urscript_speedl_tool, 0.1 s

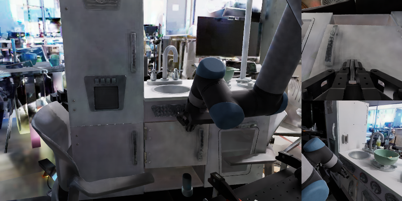R 140 334 864, -9 82 57, -99 0 -15, 7. Camera 494, 0 26 96, 100 0 0

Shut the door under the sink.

speedl(in_tool([-0.006, 0.004, 0.009, 0.00, 0.00, 0.00]), a=5)
rq_move(234)
